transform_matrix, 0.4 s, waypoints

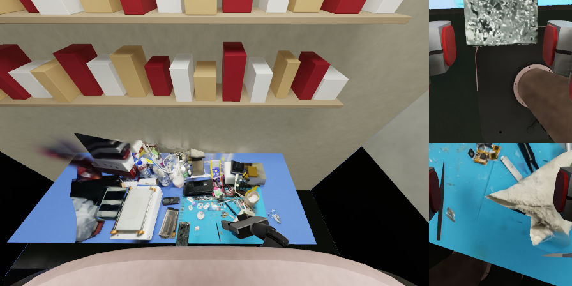R 299 -108 83, 34 21 -92, 27 -96 -12, 106. L 169 187 7, 27 -11 -96, -9 -99 9, 87. Base. Camera 79 0 992, 66 0 -75, 0 -100 0
right matrix: 0.903 0.268 0.337 0.299 0.206 -0.956 0.207 -0.108 0.378 -0.117 -0.919 0.083; gripper: 0.106
left matrix: 0.958 -0.088 0.274 0.169 -0.060 -0.992 -0.107 0.187 0.282 0.086 -0.956 0.007; gripper: 0.087
base: 0.000 0.000 0.000

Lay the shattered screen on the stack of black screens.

left matrix: 0.958 -0.086 0.274 0.169 -0.059 -0.993 -0.106 0.184 0.281 0.085 -0.956 -0.009; gripper: 0.064
